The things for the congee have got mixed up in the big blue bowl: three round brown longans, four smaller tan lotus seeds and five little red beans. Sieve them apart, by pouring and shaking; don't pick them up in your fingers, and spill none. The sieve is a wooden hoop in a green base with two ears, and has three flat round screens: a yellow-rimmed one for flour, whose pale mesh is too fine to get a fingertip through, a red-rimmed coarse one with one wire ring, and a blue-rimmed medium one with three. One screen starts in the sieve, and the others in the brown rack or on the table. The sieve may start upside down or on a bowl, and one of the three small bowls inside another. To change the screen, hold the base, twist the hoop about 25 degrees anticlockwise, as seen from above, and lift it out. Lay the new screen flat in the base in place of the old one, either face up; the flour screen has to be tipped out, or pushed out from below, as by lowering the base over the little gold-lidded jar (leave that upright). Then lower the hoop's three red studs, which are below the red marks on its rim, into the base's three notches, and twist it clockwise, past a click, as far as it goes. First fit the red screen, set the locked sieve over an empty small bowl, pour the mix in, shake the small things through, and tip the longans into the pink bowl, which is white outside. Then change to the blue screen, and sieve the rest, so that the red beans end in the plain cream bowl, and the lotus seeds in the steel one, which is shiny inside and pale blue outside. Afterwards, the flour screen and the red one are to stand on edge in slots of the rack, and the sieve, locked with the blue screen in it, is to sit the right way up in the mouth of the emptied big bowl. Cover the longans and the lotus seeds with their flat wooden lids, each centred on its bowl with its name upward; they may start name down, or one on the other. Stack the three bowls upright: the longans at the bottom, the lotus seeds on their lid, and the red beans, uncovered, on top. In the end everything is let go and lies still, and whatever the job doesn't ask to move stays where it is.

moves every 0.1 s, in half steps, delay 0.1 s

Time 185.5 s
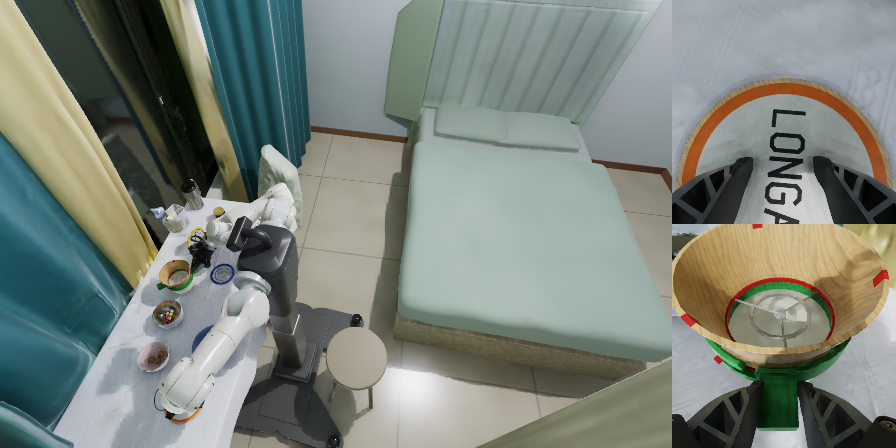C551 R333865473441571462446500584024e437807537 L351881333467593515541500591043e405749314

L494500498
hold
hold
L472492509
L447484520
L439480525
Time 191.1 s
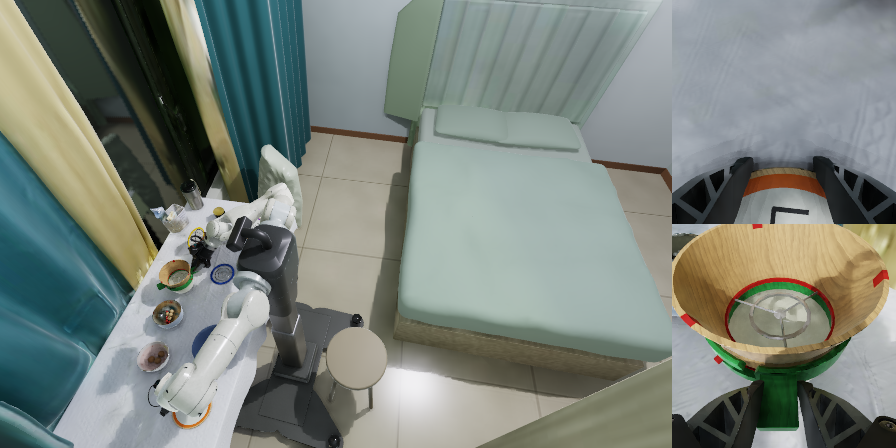C551 R333865473441571462446500584024e437807537 L346882335468594513541501591043e405754312

L528500491
L526500491
L526500491
L528500491
L528500491e508490500
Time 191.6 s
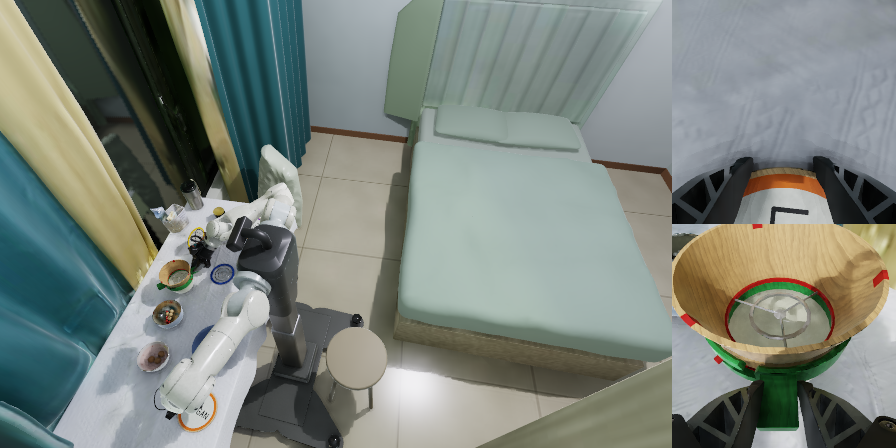C551 R333865473441571462446500584024e437807537 L352881332468594513541501591043e405750314

L528502491e508492500
L526502493
L528500491
L526500491
L526500491
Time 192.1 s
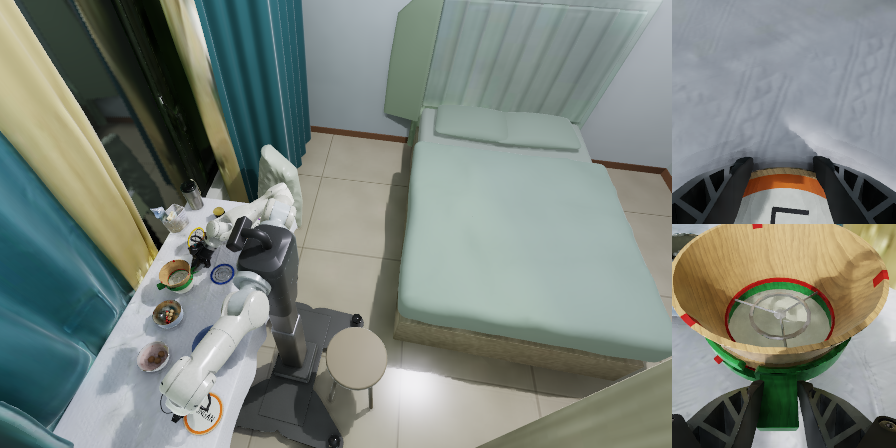C551 R333865473441571462446500584024e437807537 L358881330468594513541501591043e406747314

L526500491
L522500493
L518500495
L510500498
L510500498
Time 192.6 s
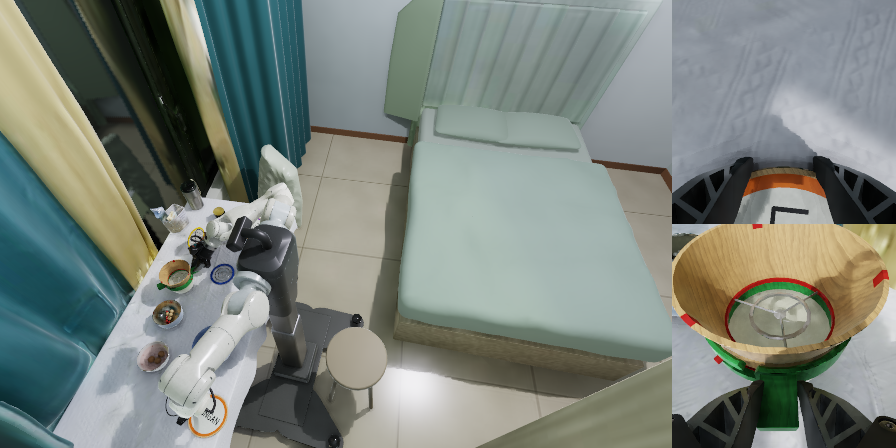C551 R333865473441571462446500584024e437807537 L363881328468594513541501591043e405745315

L510500498
L512500495
L512500495
L514502495
L510502498
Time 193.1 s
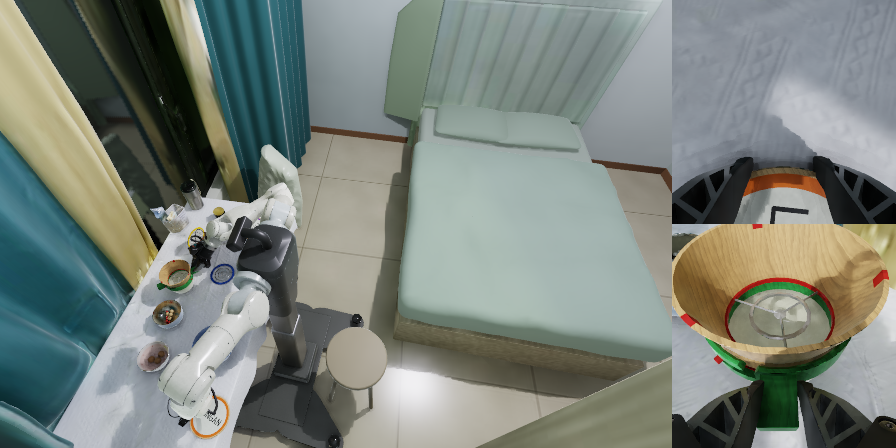C551 R333865473441571462446500584024e437807537 L365881327468594513541501591043e405744316

L506500500
hold
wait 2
L494478502
L488456507
L488428505
